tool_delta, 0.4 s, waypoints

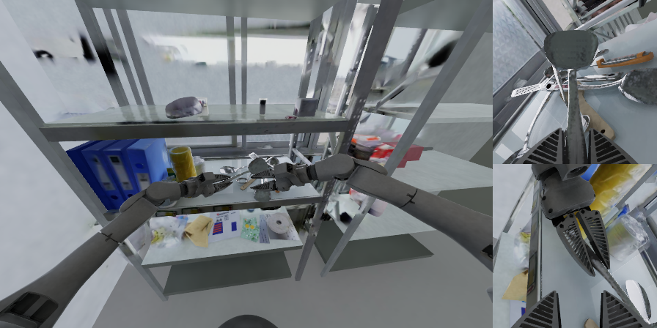R 38 387 501, -78 49 39, 4 -59 81, 41. L -89 443 589, 65 33 68, 45 56 -70, 24. Base. Camera 541, 0 50 87, 100 -1 0

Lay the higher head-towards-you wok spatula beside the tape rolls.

R500500500500500499501 L484486502511491484476 B500500500
